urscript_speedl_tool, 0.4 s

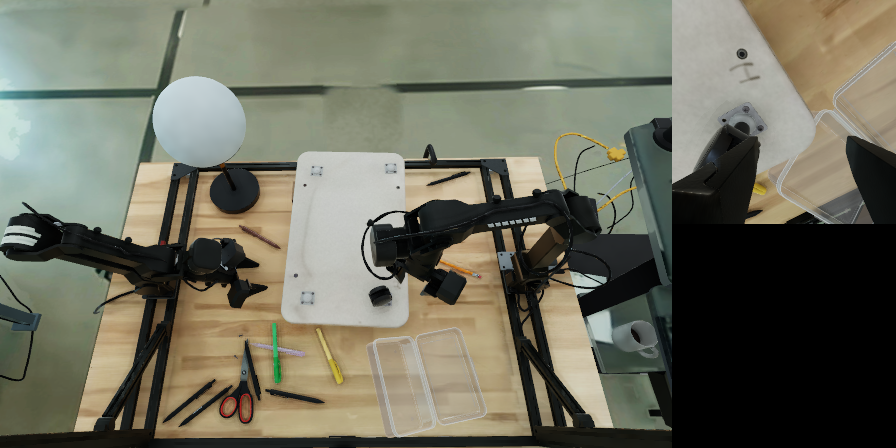R 153 840 260, -3 98 -18, 83 -8 -56, 45. L -217 991 335, 78 62 10, -39 35 85, 80. Camera 1023, -1 90 44, 100 1 0

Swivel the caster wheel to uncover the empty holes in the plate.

speedl(in_tool([-0.035, -0.046, 0.008, 0.10, -0.04, 0.72]), a=5) # right
rq_move(84) # right
speedl(in_tool([0.000, 0.000, 0.000, 0.00, 0.00, 0.00]), a=5) # left
rq_move(0) # left
